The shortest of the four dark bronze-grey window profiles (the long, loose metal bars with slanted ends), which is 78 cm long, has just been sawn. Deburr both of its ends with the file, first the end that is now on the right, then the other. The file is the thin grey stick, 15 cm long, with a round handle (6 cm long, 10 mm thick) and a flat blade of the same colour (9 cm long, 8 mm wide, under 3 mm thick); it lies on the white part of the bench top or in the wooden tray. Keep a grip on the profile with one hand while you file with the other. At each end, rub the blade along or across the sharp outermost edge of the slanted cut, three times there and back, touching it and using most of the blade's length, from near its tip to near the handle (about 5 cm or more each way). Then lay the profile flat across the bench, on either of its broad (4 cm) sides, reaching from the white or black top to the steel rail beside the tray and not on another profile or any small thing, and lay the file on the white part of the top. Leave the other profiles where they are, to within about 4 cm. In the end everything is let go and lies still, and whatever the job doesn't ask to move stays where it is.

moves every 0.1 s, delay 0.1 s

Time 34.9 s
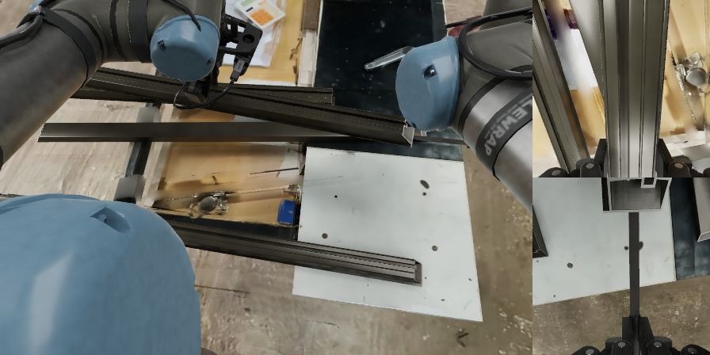C563 R578637332519598493530501595009 L462647370487599504470500405041

R489499504500500499491
R485500505
R485501505
R485501505
R484501505500500499491
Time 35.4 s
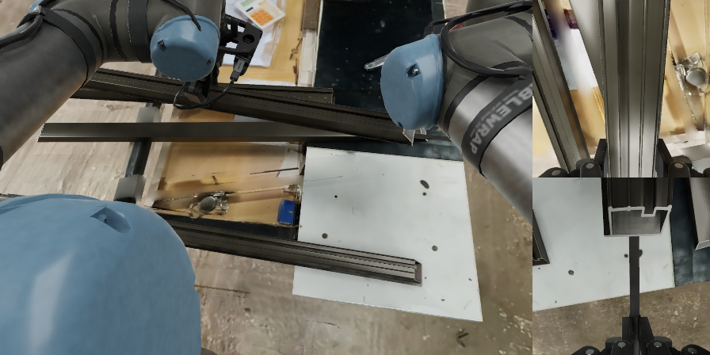C563 R573637334520598494530500595009 L462647370487599504470500405041

R484500505
R485500505
R485500505
R485501505499500499491
R484501505
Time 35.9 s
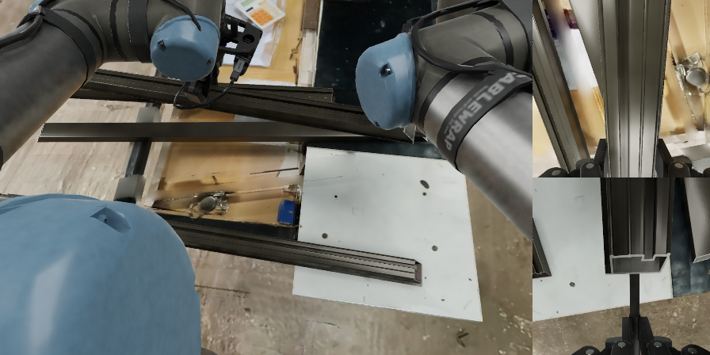C563 R565637336521598494530500595009 L462647370487599504470500405041

R484501505
R489501503
R494499502
R499496501500500499491
R505494499
